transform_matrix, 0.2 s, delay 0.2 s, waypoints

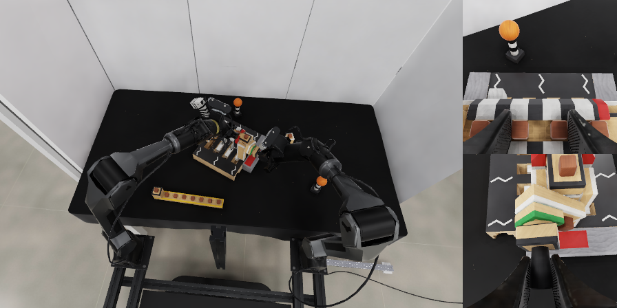R 290 -137 138, 33 55 -77, 86 -52 1, 17. L 394 -4 167, 62 -35 -70, -49 -87 1, 45. Camera -158 -24 922, 50 0 -87, 3 -100 2
right matrix: 0.394 0.856 0.334 0.290 0.660 -0.516 0.546 -0.137 0.640 0.005 -0.769 0.138; gripper: 0.017
left matrix: 0.618 -0.487 0.618 0.394 -0.336 -0.874 -0.353 -0.004 0.711 0.010 -0.703 0.167; gripper: 0.045

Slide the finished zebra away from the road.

right matrix: 0.401 0.852 0.336 0.290 0.655 -0.523 0.545 -0.140 0.641 0.001 -0.768 0.141; gripper: 0.001
left matrix: 0.619 -0.481 0.621 0.392 -0.338 -0.877 -0.342 -0.006 0.709 0.002 -0.706 0.167; gripper: 0.000
